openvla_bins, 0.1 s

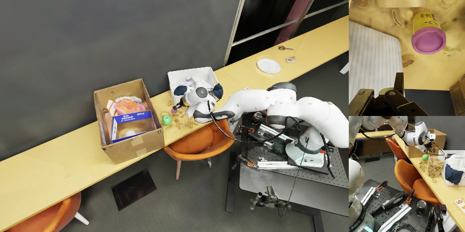R 27 -76 1307, -37 17 91, -76 50 -40, 69. Camera 1151, 0 -59 -81

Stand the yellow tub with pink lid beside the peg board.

128 130 130 127 129 128 197
